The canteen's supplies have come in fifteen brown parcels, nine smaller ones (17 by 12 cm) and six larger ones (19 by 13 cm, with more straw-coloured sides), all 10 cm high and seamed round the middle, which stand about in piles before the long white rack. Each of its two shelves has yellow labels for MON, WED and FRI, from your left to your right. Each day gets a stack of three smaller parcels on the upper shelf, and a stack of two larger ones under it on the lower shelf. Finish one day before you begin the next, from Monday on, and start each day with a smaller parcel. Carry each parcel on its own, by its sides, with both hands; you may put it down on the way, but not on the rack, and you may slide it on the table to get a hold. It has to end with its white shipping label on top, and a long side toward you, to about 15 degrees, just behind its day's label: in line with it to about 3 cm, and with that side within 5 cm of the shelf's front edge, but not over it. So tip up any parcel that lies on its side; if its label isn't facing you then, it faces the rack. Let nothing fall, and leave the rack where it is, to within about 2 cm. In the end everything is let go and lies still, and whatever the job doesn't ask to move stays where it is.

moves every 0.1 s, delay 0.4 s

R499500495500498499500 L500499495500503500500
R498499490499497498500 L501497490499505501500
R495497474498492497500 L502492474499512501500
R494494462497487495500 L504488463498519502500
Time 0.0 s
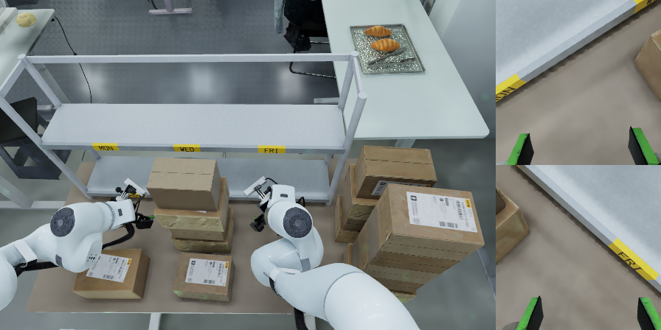C555 R499749374479583551577482561082e549644247 L394751377522584549585508448082e340644252

R493495458496487496495 L504489459498519501500
R494495463497488496495 L505491465499517501500
R493497469497489496483 L508493471500516502494
R493497470497490496488 L509495472500515503494
R493497472498491496472 L510494474500514504490
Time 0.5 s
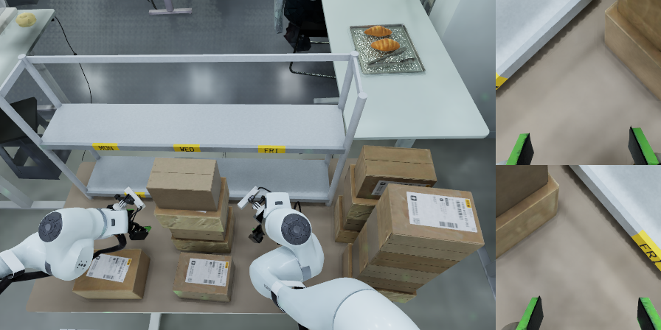C555 R496748362477586545566480572081e553645240 L395748365529586543572510431082e332645245

R492497472498491497481 L512495474500513504495
R492498472498491497467 L514496475500513504491
R491497473497490497474 L514497476500513505495
R491497472497490497466 L515497475500514505491
R490496471497490497474 L516497474500515505495
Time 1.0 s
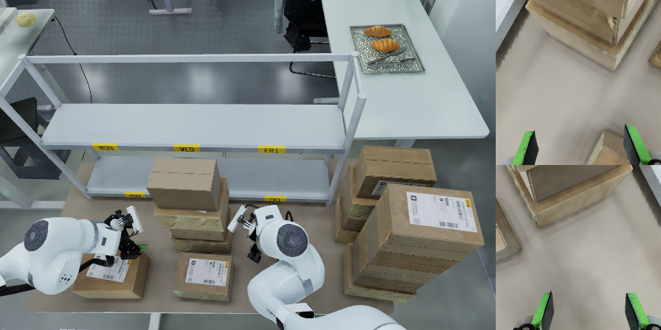C555 R491746346476590537549479584061e562648229 L399744350535588533548513414073e319650234

R490496470498490497471 L517498473500515504492
R490497469498489497479 L517500473501515504500
R490498465498488497485 L518502468504518503500
R489497462498487498493 L519504463506520502500
R492497471498490499500 L513505471505514500500
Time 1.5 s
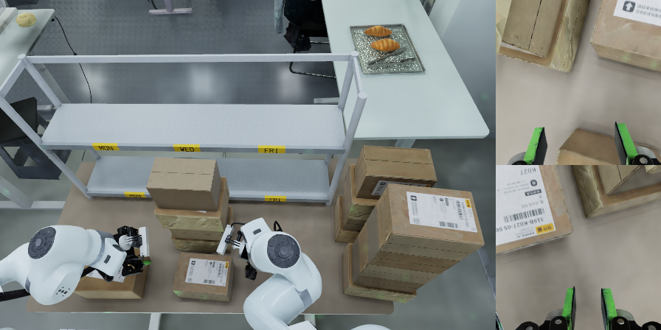C555 R486745332475593528531480593019e570652223 L407743336535591524522517404060e313653231

R496499482499494500500 L507504483504508500500
R499500495 L502501495503504500500
R499500497 L502499497
hold
hold
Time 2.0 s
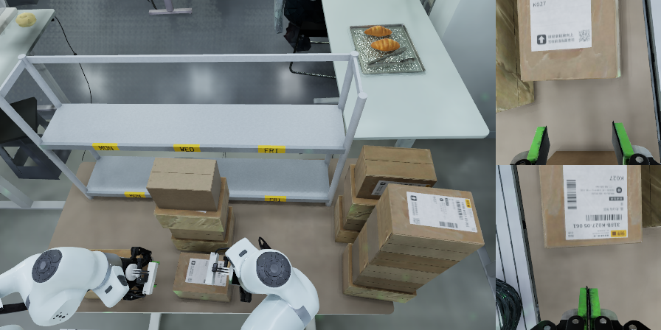C555 R480743316474595520511482598000e578656220 L415745320538591520493524403057e305657231

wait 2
R500506501 L501506502
R499513503 L502513504
R496529507 L506529508
R493540511 L509538512
R492544512 L511543513
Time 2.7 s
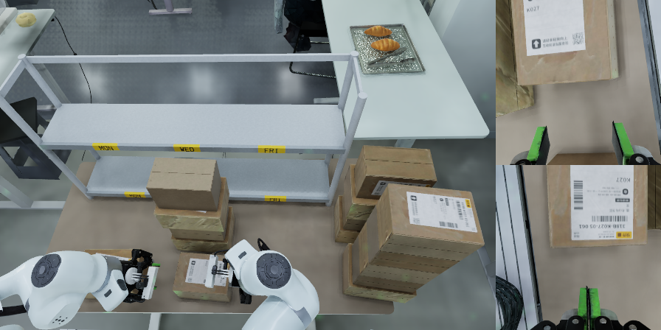C555 R480744315474595519510483598000e578656221 L415745320538590521490526404057e305657232

R491541511 L511540512
R491529507 L511529508
R490520505 L510519506
R487508503 L513507503
R483504503 L516503501
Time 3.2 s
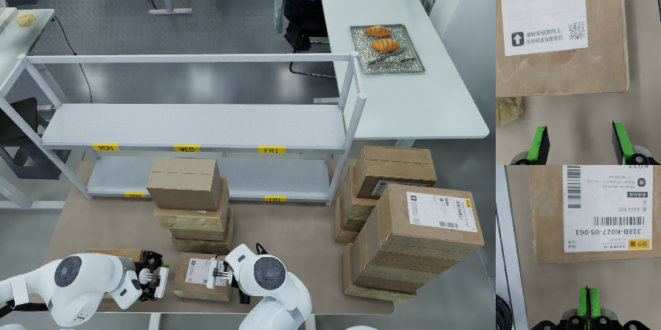C555 R478761318474595519510483598000e569649231 L418762324538590521491526404057e317649244

R482501502 L517501500
R485501502 L515501500
R490494501 L509494500
R491488501 L508487499
R490475501 L506474499
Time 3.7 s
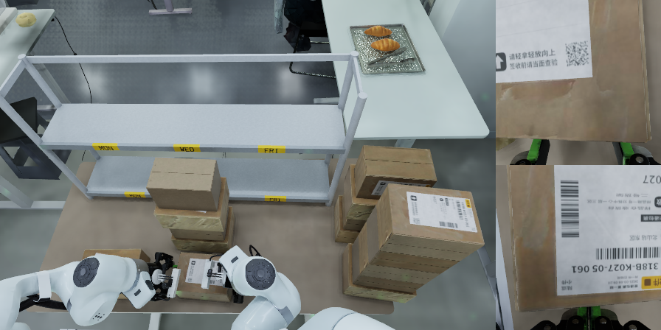C555 R472768320474595519510483598000e559645240 L424769325538590521490526404057e329645254

R488465501 L504464499500500499500
R488469500 L503468498
R488479500 L504479499
R491492500 L506491499
R492495500 L507495499
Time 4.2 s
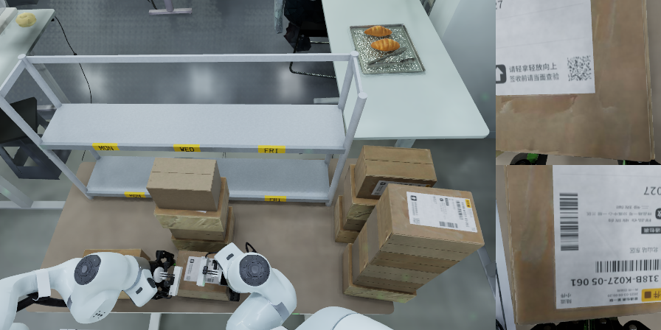C555 R470763321475595519510483598000e559645240 L425764326538590521491526404057e327645252

R492496500 L508495499
R492496500 L508495499
R492496500 L508495499
R492496500 L508495499
R492496500 L508495499
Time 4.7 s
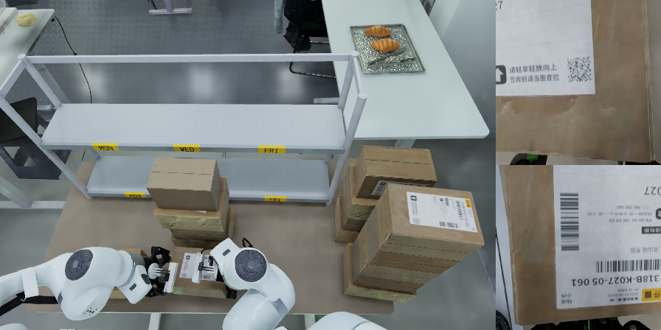C555 R469757321475595519510483598000e563646236 L424758326537591520491525404057e320647246

R492496500 L508495499
R492496500 L508495499
R492496500 L508495499
R492496500 L508495499
R492496500 L508495499
R492496500 L508495499
R490490500501499502500 L506489499501500500500
R489485501 L504484499
R482470500 L498470499
R477461500500499503500 L493461499500500500500
R467448500501499504500 L483448499500500501500
R462444500502499504500 L478442499500500502500
R456442500505499504500 L473440499500500502500
R454444501506499504500 L472442499500499502500
R453447502508499504500 L470445500500499502500
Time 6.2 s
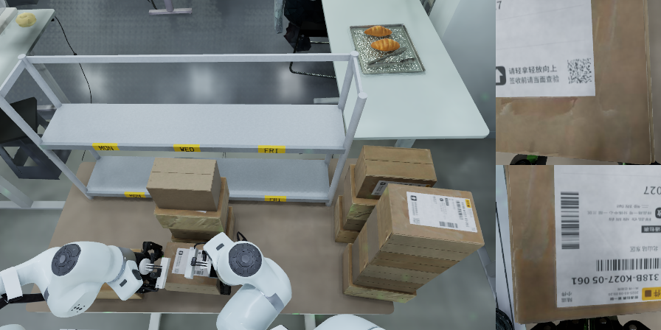C555 R463742322473594520509482598000e564647234 L418743327535591521491526404057e312653236

R452447503509498504500 L469445500
R450447504511498504500 L469445502500500501500
R450448506511498504500 L469446504500500501500
R450451513512498504500 L469448511500500502500
R449452518513498504500 L469450515500500501500
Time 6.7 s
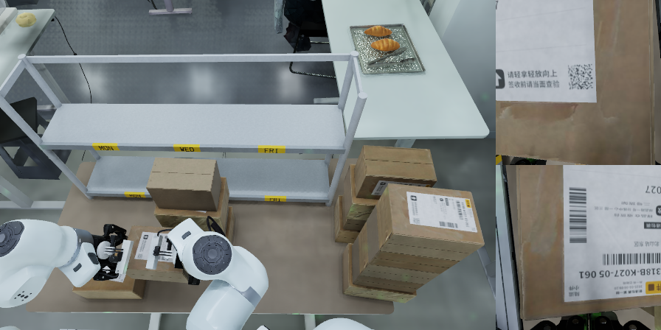C555 R446716324468590529509472596000e561646234 L400717328530593523492526404057e301662223

R451457529514497504500 L471456527
R453460537514497504500 L474459534499500501500
R458466547512496504500 L479466545
R461472551511496504500 L482469549499500501500
R466477556510496504500 L487476555
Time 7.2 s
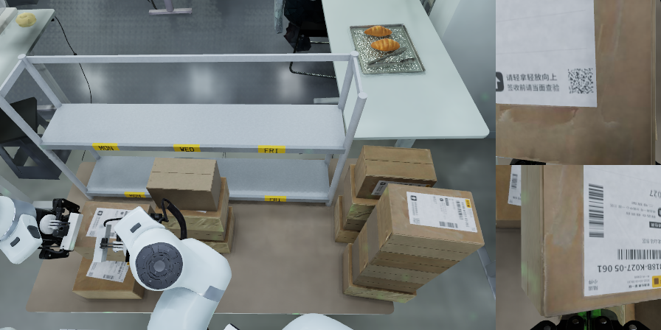C555 R424690331463580548507451587000e550645240 L379691335526594524493527404057e301664222

R468481558509496504500 L489480557
R473485560507496504500 L492484559500501500500
R475487561505496504500 L494485560
R479492563503496503500 L497489562
R480493563502496503500 L498492563
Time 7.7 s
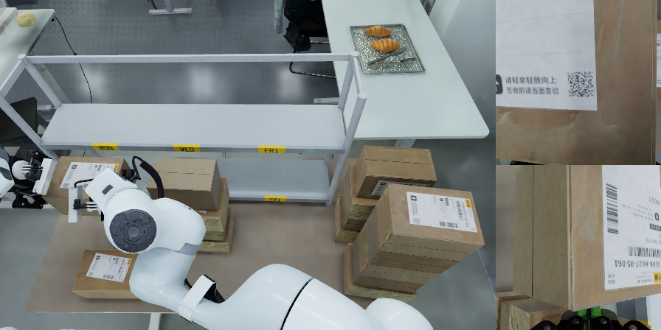C555 R409676358457567561505434575000e536645257 L364676361522594524494526404057e311653238

R482496562501496503500 L500495562
R484498559501496503500 L501496560499501499500
R486501551500496503500 L503499552
R488504545500497503500 L504501546
R489506533500497502500 L506504534
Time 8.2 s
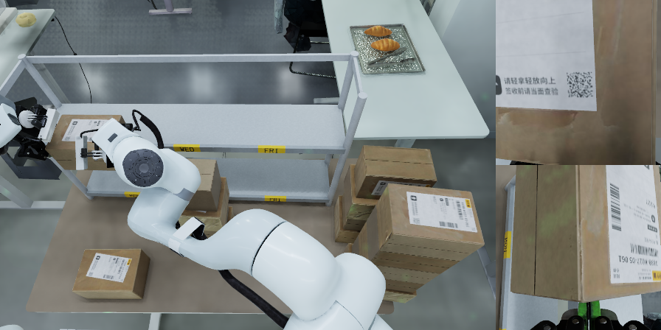C555 R403671392451560563505430571000e525652279 L357672394521594525494527404057e329646263

R490507527500497502500 L506505527
R492508517 L509506518
R493509512 L510507513
R493508504 L510506506
R494505501 L510504503
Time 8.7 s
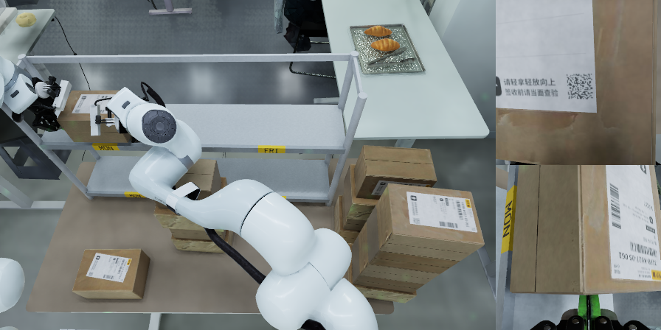C555 R400674416447558561504429571000e516664296 L355675418520595524495526404057e351651289

R495503499 L511502501
R495502499 L511501500
R498500499 L508499499
R501500498 L504498499
R505501498 L500499500
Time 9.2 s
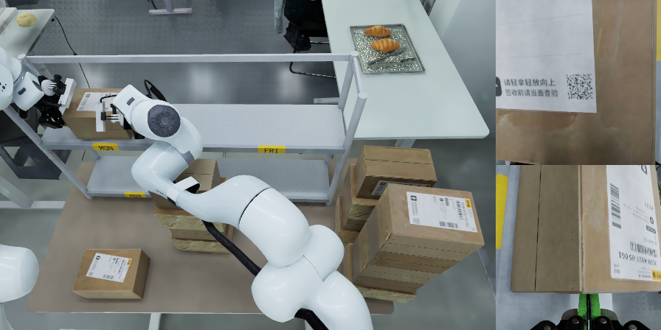C555 R400678421446558561504430571000e515668300 L354678423520595524495526403057e353654294

R509501499 L497499500
R509501500 L496499500
R507502501 L496500501
R503502501
R501502501
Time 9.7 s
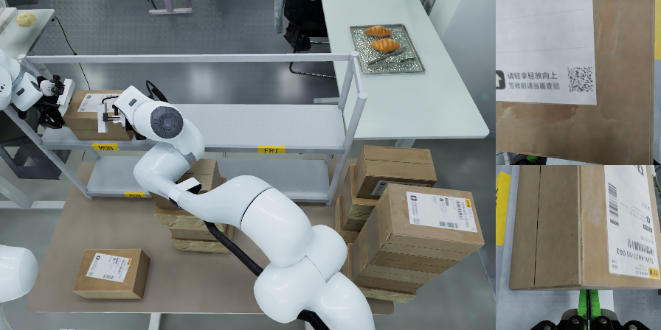C555 R401678420445558561504430571000e516667300 L354678423521595524494526404057e353654294

L503500500
L503500500
hold
hold
hold
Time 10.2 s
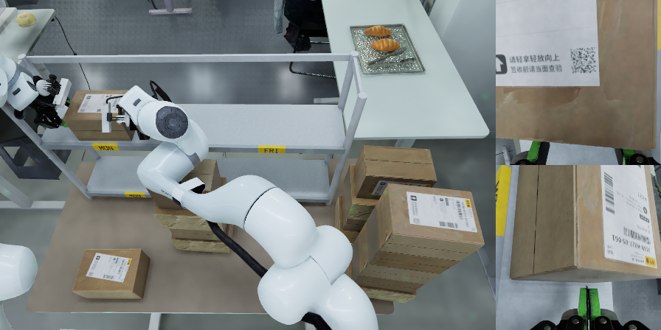C555 R403678420445558561504430571000e518665299 L352678423522595524494526404057e352654295

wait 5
R507498499499499501500 L496497494500499501500
R513497498498498501500 L493493488501498502500
R527494496497496502500 L489485476502496503500
R534492493496495502500 L489481469502495504500
R544490492494494503500 L493480464502495504500
R546489490493494503500 L499480464502495504500
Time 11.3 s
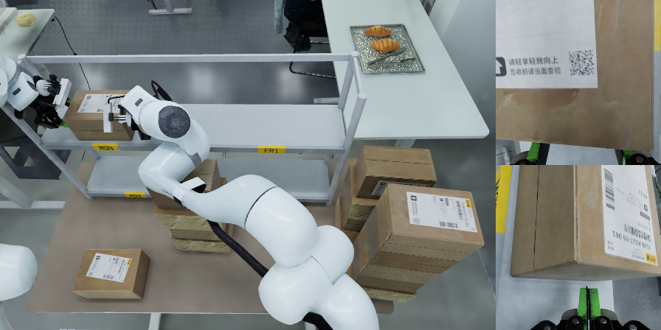C555 R405677421444558560504430571000e520664298 L351677422521595524494526404057e351653293

R549488489493494503500 L509482465502496503500
R551488488493495502500 L515484466502497502500
R557486485493495502500 L528486467502499499500
R561484483492495502500 L536487466502500498500
R565483480492496502500 L546488467502501497500
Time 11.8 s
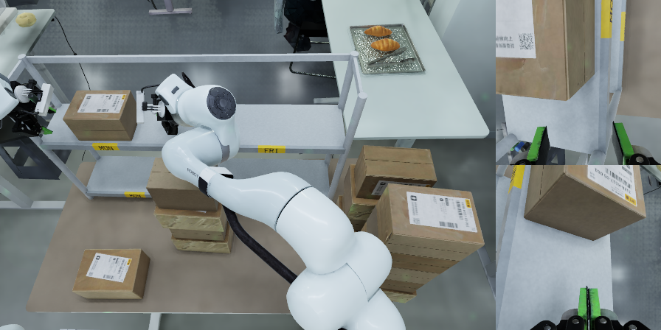C555 R428671417436559548501438578000e533654289 L348665404513595530501530405057e338646273

R565483479493496502500 L553490468502502496500
R566484477495497501514 L559493472502503496500
R565485475495498500500 L559495474503503496500
R564486473496499499505 L563496475503503495500
R563486472497499499500 L564497475503504495500
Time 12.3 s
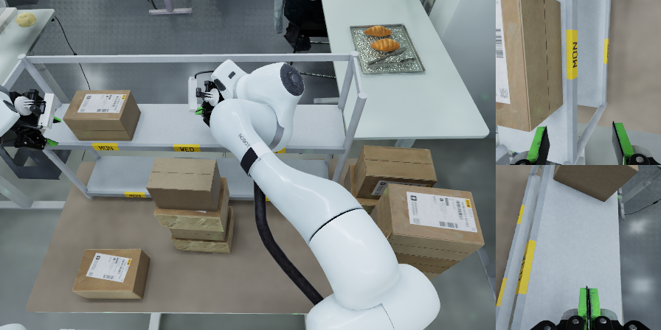C555 R461663407430562535498449586000e541647272 L369657385518593532502533406057e327645260

R563487470 L565498476503505495500
R562487469498499499504 L567498477503505495500
R561488467499500499511 L567499478504505494495
R561488467500501498509 L567499478504505494495
R560489465501501498508 L568500478504505494495
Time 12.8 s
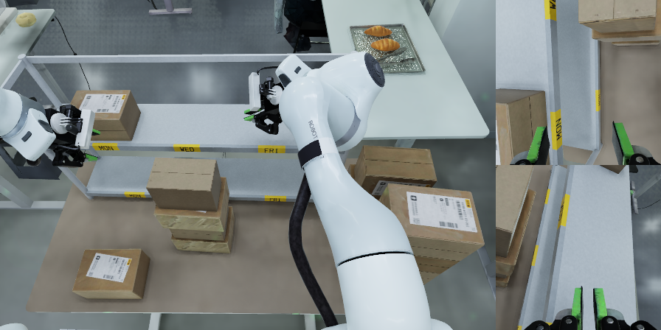C555 R492656395430565531496454589008e541644258 L399654372527590535498537407057e326645255

R559489464501501498505 L568499478503505495500
R559490464502501499511 L567499477504505494500
R559491462502502499508 L567498477504505494500
R557492460503502498511 L566498476504505493500
R557492460504502498505 L567499476504505494500
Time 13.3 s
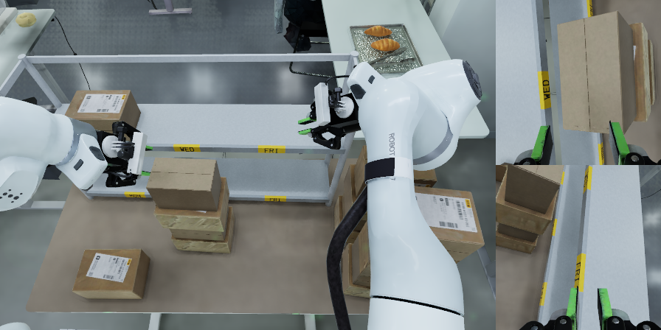C555 R524649377433566533497453588019e541644245 L434652359540584537493543410051e330644255

R556494459504503498509 L568498476505505493495
R556496458504504498505 L567498476505505493495
R553497457505504497508 L566498476505505493500
R552498457506504497500 L566499476505505493500
R551500456507506496506 L568498475505505493500
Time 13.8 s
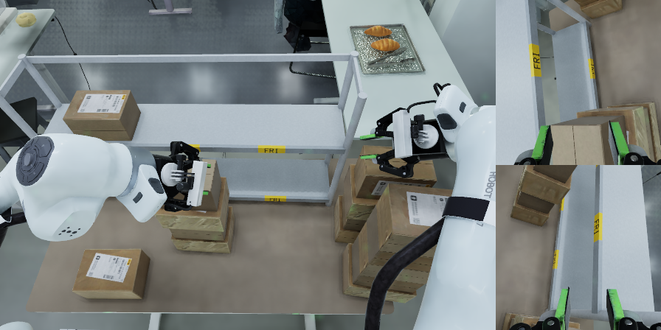C555 R555644356436566540499447585034e541645235 L470652344553576538489550414050e341644258

R551502455507506496500 L567499475506505492500
R548506455508507496500 L567498475506506492500
R548509456508507496500 L567499474506506492500
R544512458509508495500 L564499477505506493500
R541513459510508495500 L562498477505505492500
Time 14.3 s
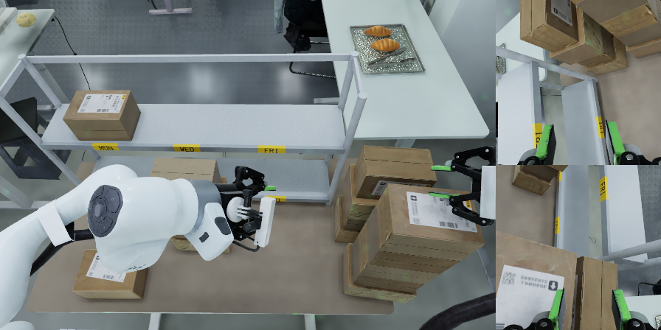C555 R583642333445564554504437578044e540649225 L505651330566565537488558420046e357645262

R536517464510507496500 L555498479505505493500
R533519468510507496500 L551498479505505494500
R522514478507505497500 L536497485504503496500
R513510485504503498500e499513481 L523497490503502497500
R505504495e504508487 L508497496
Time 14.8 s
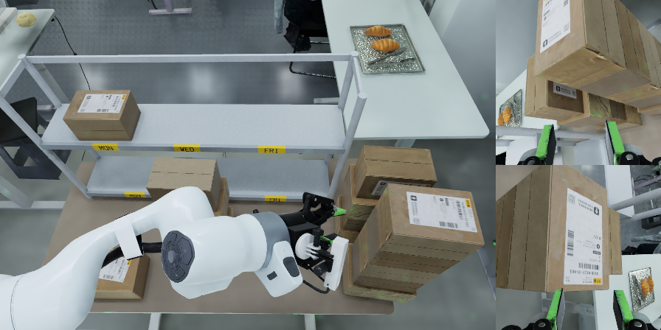C555 R607647309459557572508424565045e535654213 L538652316579551534488567427046e377652267

R502502500 L502498498
L500499498
L501499497
L501499497
L500499498
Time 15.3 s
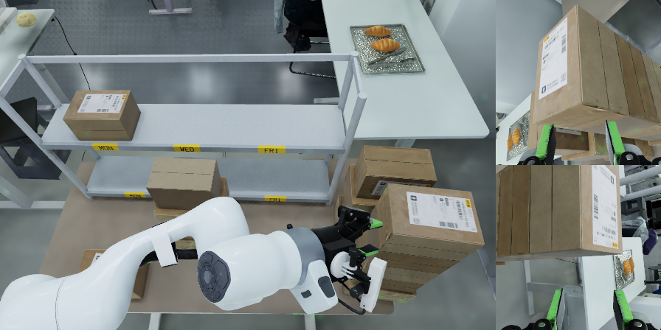C555 R615652300466550579509418556045e533659206 L552652311583545533489571430046e389659269

hold
hold
hold
hold
hold
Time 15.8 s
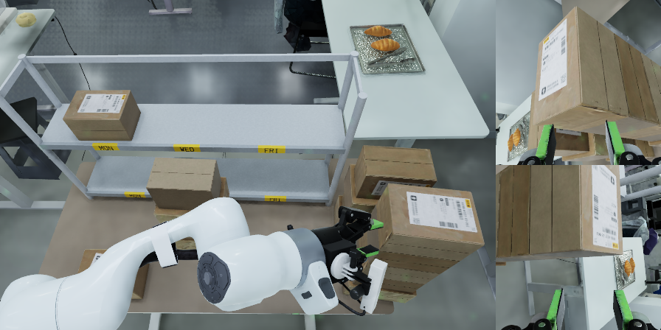C555 R615652300466551579509418557045e533660205 L552651310583545533489571430046e389659269

hold
R499505504 L501506504
R499510509 L502512509
R497522521 L506525520
R495531528e501509487 L509534527
R493534531501501500500e503512484 L512536529
R492531528 L513532525
R493521518 L512519515
R493514512e502508490 L512511509
R488504506e501512485 L514503502
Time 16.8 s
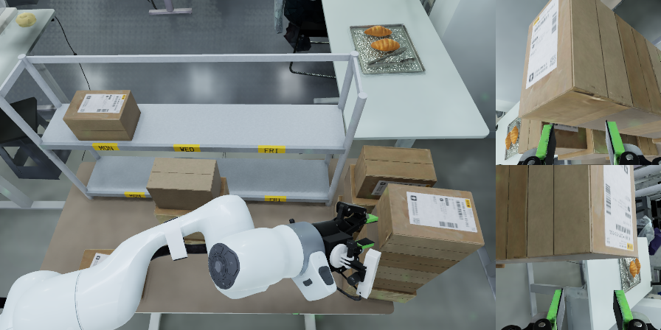C555 R614662310466552578509419558045e533660205 L554663319583545534489571430046e391661272

R483502504 L517501500
R485500502 L516499498
R489501501 L512499499
R490496502e502508491 L504495501
R489492502e507509489 L501492500
